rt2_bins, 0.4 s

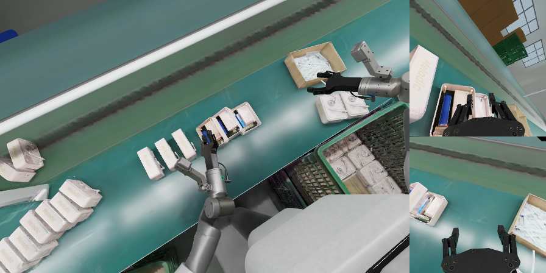R 355 -434 202, 73 31 -61, 37 -93 -3, 72. L 397 9 146, 91 -36 -21, -2 -54 84, 30. Camera 218 123 815, 26 -15 -95, -51 -86 0

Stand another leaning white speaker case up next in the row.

0 128 128 128 128 128 128 0 122 99 104 190 129 125 150
